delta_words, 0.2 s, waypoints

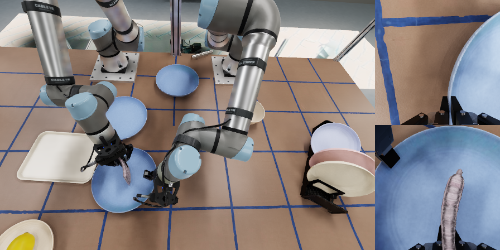R -218 658 177, 20 92 -33, -85 0 -52, 6. L -89 673 125, -36 93 3, -93 -36 8, 5. Camera 707, 5 87 50, 100 -6 0

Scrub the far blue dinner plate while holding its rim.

R left 19 up 1 near 12 tipaway 0 close 6 L right 0 close 5
